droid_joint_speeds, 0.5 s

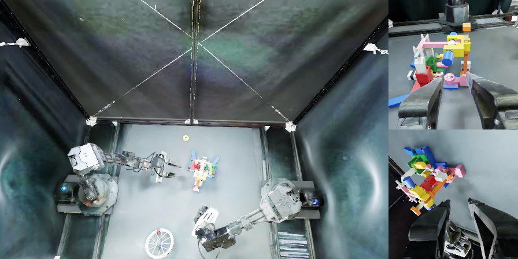R joints 27 24 -2 -36 88 -113, -66 -57 138, 66 3 -75, -66 52 -55, 21. L joints 33 12 54 44 -64 -15, 108 51 124, -12 -98 -17, -99 12 -2, 30. Camera -202 5 1269, 43 -2 -90, 2 -100 3

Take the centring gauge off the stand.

[-0.10, -0.05, -0.11, 0.13, 0.09, 0.21, 0.54, -0.51, -0.49, 0.20, -0.39, 0.72, 0.10, 0.50]
